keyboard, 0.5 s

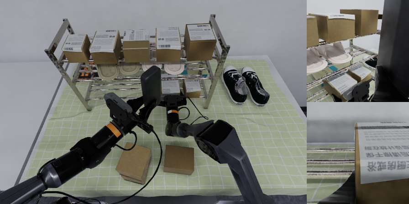R 68 663 530, 0 9 100, 100 -1 0, 90. L -25 413 298, 68 0 73, 73 -1 -68, 24. Camera 749, -3 82 58, 100 3 0

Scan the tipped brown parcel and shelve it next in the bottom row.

R> w1 L> x24
